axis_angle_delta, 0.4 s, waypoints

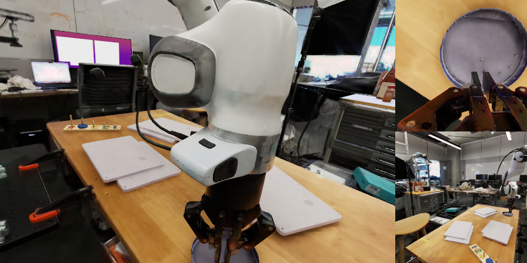R 318 -414 43, -2 -1 -100, 63 -77 0, 7. Camera 107 -541 333, 67 66 -34, 72 -69 8

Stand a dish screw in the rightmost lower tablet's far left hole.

position: 1.0 -0.3 -0.5; rotation: 0.50 -0.47 -0.73 1.9; gripper: 0.8
